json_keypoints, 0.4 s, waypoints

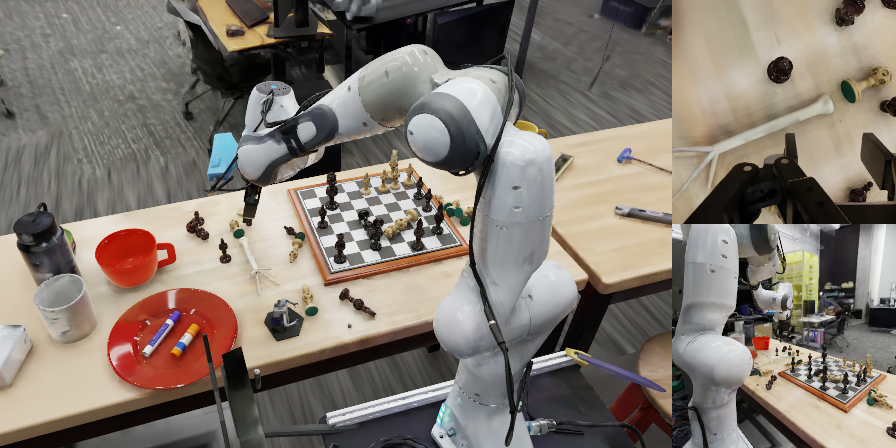R 537 330 129, 16 21 -96, 95 -30 9, 51. Camera -514 458 965, 73 -24 -64, -31 -95 0
{"arm": {"points": [518.3, 304.0, 244.5, 503.8, 340.2, 125.7, 570.8, 319.2, 132.0]}}

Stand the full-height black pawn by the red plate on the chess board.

{"arm": {"points": [538.2, 395.1, 230.5, 504.8, 405.8, 110.5, 571.3, 384.2, 110.5]}}
